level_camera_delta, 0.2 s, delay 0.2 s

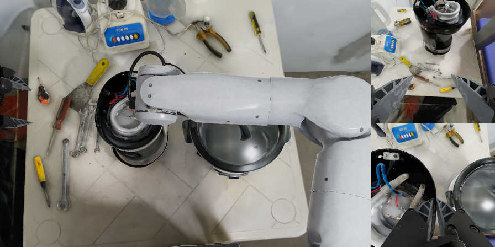R -52 882 299, 0 98 22, 100 1 -6, 3. L -375 852 297, 46 88 7, 15 0 -99, 82. Camera 1150, 0 96 29, 100 0 0

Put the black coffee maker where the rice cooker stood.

R481510427500480499497 L500500500500500500501
